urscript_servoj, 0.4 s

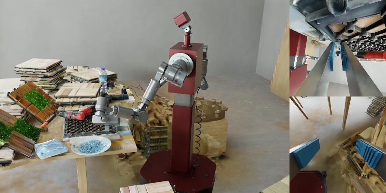R joints 92 -75 63 103 -11 -59 -143, 392 -378 -54, 72 -1 -70, -2 -100 -2, 74. L joints -111 -63 52 -78 -69 124 -94, 335 463 58, 21 -80 -56, 97 26 0, 11. Torso joints 83. Base. Camera -432 2032 868, 31 -89 -34, -94 -33 0
servoj([1.6140, -1.3173, 1.0923, 1.7955, -0.1886, -1.0291, -2.4987]) # right
rq_move(0) # right
servoj([-1.9339, -1.0936, 0.9098, -1.3612, -1.2117, 2.1646, -1.6363]) # left
rq_move(217) # left
set_torso([0.083])
set_base([0.000, 0.000, 0.0000])

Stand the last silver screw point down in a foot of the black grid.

servoj([-1.9601, -1.0764, 0.8927, -1.3892, -1.2315, 2.2108, -1.6994]) # left
rq_move(128) # left
set_base([0.000, 0.000, 0.0001])
